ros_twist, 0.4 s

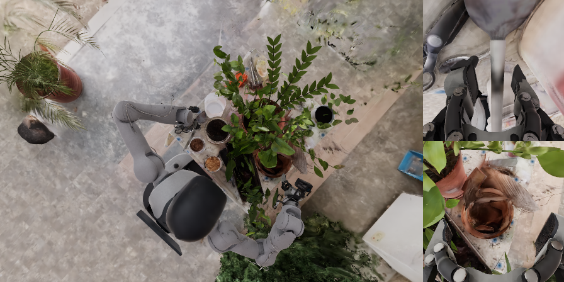R 457 -333 388, 78 24 -58, 29 -96 0, 121. L 308 266 60, 4 -31 -95, 49 -82 29, 42. Camera 272 90 1388, 3 3 -100, 68 -73 0

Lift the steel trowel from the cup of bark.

right_twist: {linear: {x: 0.000, y: 0.000, z: 0.000}, angular: {x: 0.00, y: 0.00, z: 0.00}}
right_gripper: {position: 0.121}
left_twist: {linear: {x: 0.000, y: -0.001, z: -0.005}, angular: {x: 0.00, y: 0.00, z: 0.00}}
left_gripper: {position: 0.042}
